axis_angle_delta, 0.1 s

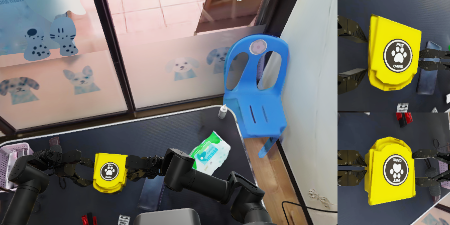R 384 138 43, 8 60 -80, 99 -13 0, 8. L 406 307 38, -5 -52 -85, -100 9 0, 64. Camera 28 -18 1281, 46 -3 -89, -10 -99 -2

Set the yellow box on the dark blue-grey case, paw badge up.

right position: -0.3 1.1 0.6; rotation: 0.84 -0.25 0.48 1.3; gripper: 0.7
left position: -0.2 -1.1 0.1; rotation: -0.77 -0.25 -0.58 1.3; gripper: 6.4
